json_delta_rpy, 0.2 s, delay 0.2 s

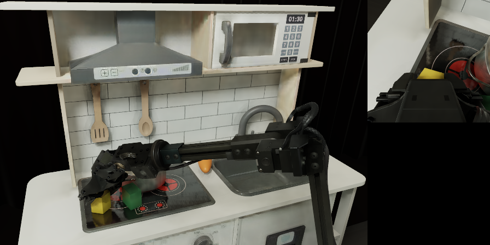R 351 272 40, 59 22 -77, 34 -94 0, 38. Camera -196 331 418, 84 -38 -38, -40 -92 2

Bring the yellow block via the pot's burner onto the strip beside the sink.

{"arm": {"position": {"x": -8.5, "y": -20.0, "z": 13.1}, "rotation": {"roll": -1.5, "pitch": 0.8, "yaw": -0.2}, "grip": 0.50}}
